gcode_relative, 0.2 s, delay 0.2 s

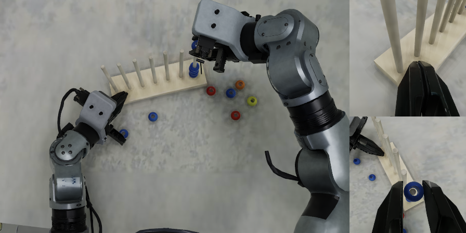R 379 -16 194, 13 69 -71, 98 -21 -2, 18. L 325 121 24, 75 -49 -44, -56 -83 -2, 0. Camera 153 10 844, 16 1 -99, 5 -100 0

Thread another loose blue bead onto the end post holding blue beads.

T1 G91 G1 X-0.3 Y0.5 Z-2.4 A0.0 B0.0 C0.0 S4.4
T2 G91 G1 X0.6 Y-0.4 Z0.0 A0.3 B0.0 C-0.1 S0.0
